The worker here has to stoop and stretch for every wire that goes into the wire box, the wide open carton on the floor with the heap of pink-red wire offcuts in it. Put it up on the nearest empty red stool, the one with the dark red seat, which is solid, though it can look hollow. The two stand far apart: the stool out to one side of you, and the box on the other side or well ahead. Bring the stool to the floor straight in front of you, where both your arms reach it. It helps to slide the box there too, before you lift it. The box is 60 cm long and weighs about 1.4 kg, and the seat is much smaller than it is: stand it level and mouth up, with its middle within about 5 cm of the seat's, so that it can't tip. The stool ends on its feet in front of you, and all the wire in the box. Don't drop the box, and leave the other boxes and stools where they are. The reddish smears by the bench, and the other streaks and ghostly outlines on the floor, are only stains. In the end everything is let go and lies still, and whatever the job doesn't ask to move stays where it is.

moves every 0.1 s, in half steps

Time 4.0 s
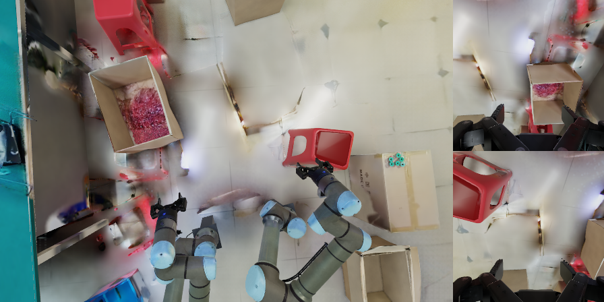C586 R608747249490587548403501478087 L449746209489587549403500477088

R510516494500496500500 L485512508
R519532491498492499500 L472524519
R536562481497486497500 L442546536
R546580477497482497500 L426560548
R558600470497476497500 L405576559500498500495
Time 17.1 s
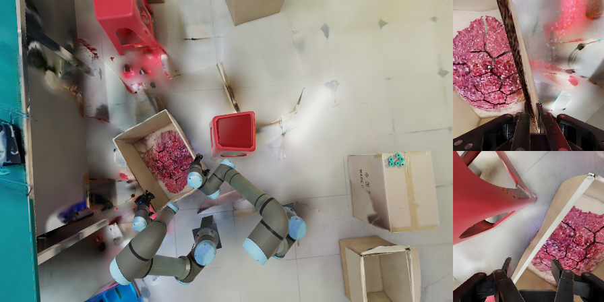C586 R468843251491593534447525419064 L380877195482586547406499466012

R404492606490542522500
R421516619490542522500
R428526623492542523500
R443534617492538521500
R448532606491534518500
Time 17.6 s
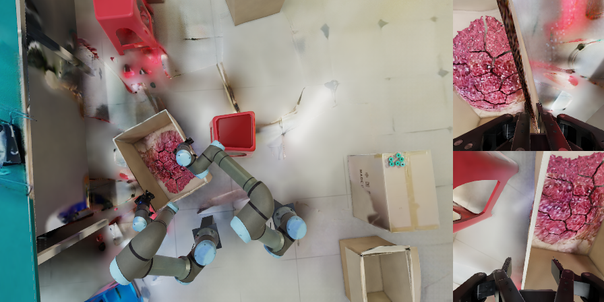C586 R448844280483593533419506442064 L380877195482586547406499466012

R465528575492524512500
R477522554495518509500
R492516523497508503500
R497512510
R502510499
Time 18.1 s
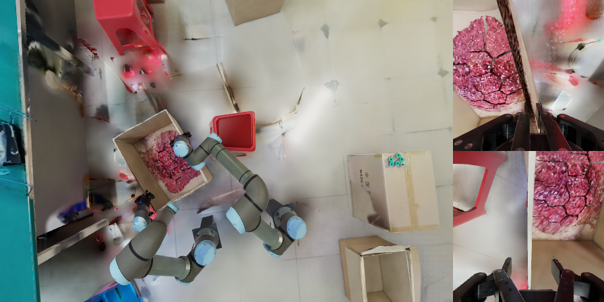C586 R443846289481593532413500450064 L380877195482586547406499466012

R502508499
R502508499
R502508499
R502508499
R502504501
hold
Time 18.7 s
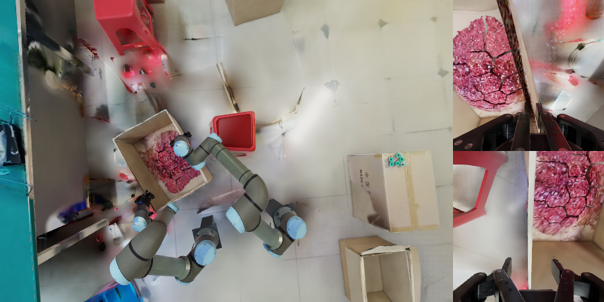C586 R443847289482593532413500450064 L380877195482586547406499466012

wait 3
R494520507 L500500500500494500490
R488538513 L498502499500490500490
R476568527 L498502499500488500490
R472582534 L499504498501488498490
R471590536502498501500 L501504498499488498490
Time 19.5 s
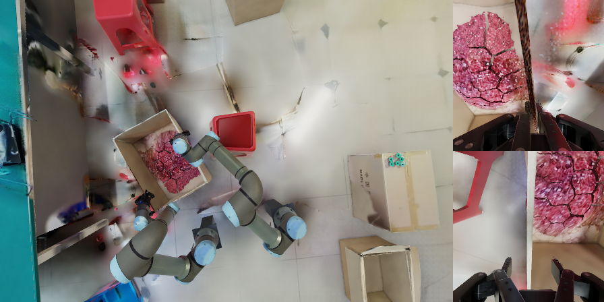C586 R440860294482593532413500450064 L380877195479586546409499459010

R476584533 L501504498498488499490
R482574528 L501504498498488499490
R485568525 L500504500500488500490
R488554520500500500460 L501504498501486498490
R489546518500500500460 L501504498500488500490
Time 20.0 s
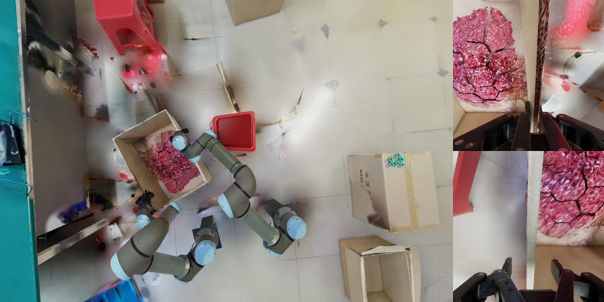C586 R436876299482593532414500449056 L380877195475586543414500450010

R495524511500500500460 L501504498501492498490
R498510506500500500460
R500498500500500500465
R500498500500500500477
R500498500500500500490
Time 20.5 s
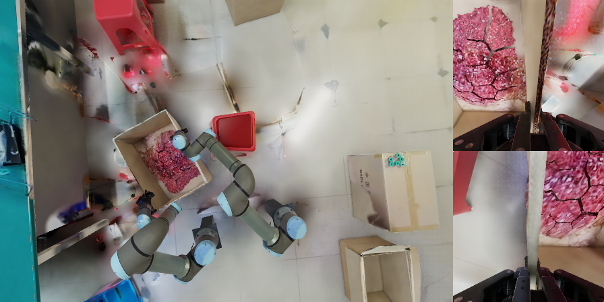C586 R435879300482593532414500449008 L379877195474586543415500448010

R500498500500500500492
R500498500500500500492
R500480500500500500492 L500484500
R502460499 L498464501498502499490
R504422499502504501492 L495426503
R504398499 L493404504499504502490
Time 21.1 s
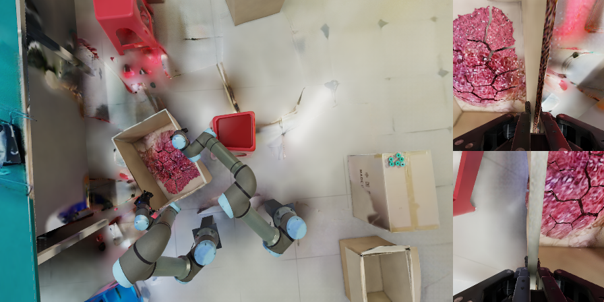C586 R436871300483593532413501450008 L379869196475587542414500448010

R507368498502506501492 L492374506501506502490
R507354496500506500492 L492360506500506500490
R511342497499506502492 L493348509500506500490
R513342497501506502492 L493346510500506500490
R516340500501506502492 L497346512502508501490
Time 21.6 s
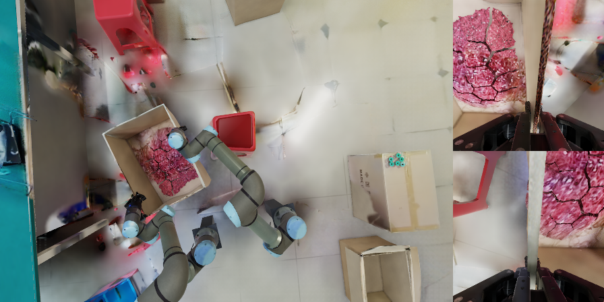C586 R439839299484593532411500454008 L377837197477587543412500453010

R521342500502508501492 L499346512500508500490
R523342500502506501492 L504348516502508501490
R527342501502506501492 L505348518499506502490
R531342502501506502492 L511350520502508501490
R534342503501508502492 L513350520500508500490
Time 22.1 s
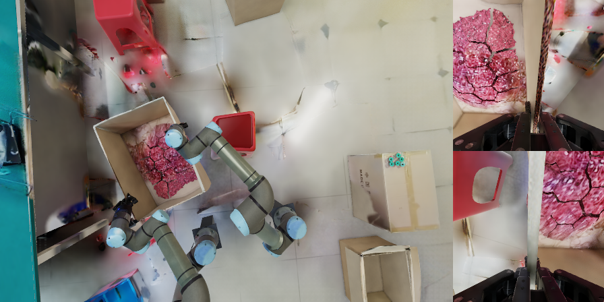C586 R445808299486593533409501459008 L378806200479587544410500457010

R537344502501508502492 L515352521502508501490
R538344504502508501492 L518350524499508502490
R541346503502508501492 L518352524501508502490
R541348503502508501492 L520354524500508500490
R535366501501506502492 L519372520500508500490
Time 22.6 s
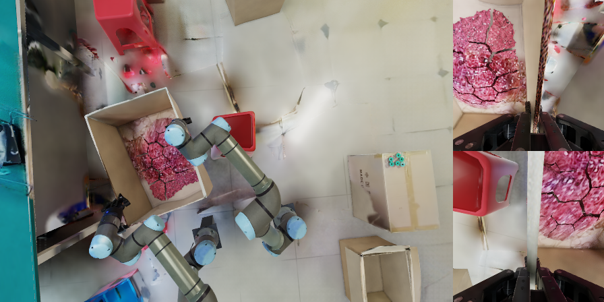C586 R456771300488593535406501465008 L382770205481587546407500463010

R531382502501506502492 L517388519500508500490
R521416500 L513422512
R513440499 L509444511
R504476499 L507476504
R498488499 L503486503
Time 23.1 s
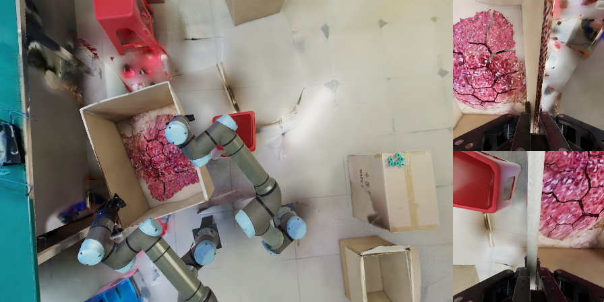C586 R460756300489593535405501468008 L384755208483587546406500465010

R496498499
R496498499
R496498499
R496498499
R496498499
R496498499
R496498499
R496498499
R496498499
R496498499
R496498499
R515496504 L519498507
R534496512500502500492 L537496515
R572494524 L575498529502502499490
R595494532 L596498537
